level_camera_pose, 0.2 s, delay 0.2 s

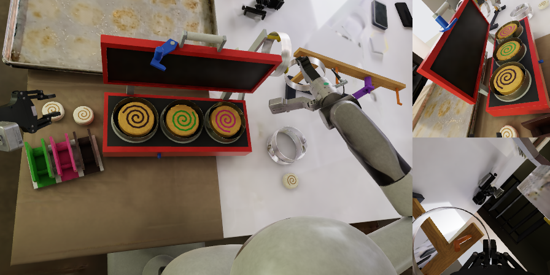R 497 640 505, -3 48 88, -68 -65 33, 3. L -167 653 269, 68 47 57, 26 57 -78, 34. Camera 864, 28 91 32, 96 -29 0
R624660376497548588432435533003 L458663317568547557526557422034

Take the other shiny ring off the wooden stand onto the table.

R626649361492562578464425555000
